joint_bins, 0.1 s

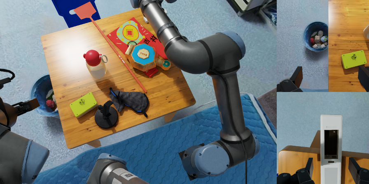R joints -88 -143 -46 -81 90 85, 833 -353 103, 0 1 -100, -99 -11 0, 60. L joints -44 -54 -110 -84 71 40, 374 322 433, 49 2 -87, 2 -100 -1, 88. Camera 79 28 1046, 33 -12 -94, -35 -94 0

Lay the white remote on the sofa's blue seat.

128 128 128 129 128 128 176 128 128 128 128 128 128 255
